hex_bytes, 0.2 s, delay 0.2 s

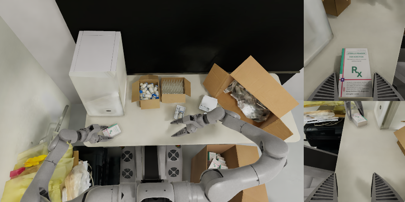R 155 1233 401, -70 71 -2, -4 0 100, 78. L -274 1308 398, 57 76 31, 49 -1 -87, 80. Camera 1335, 1 90 44, 100 -1 0

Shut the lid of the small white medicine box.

8008008008008008005598078018038008008005AF
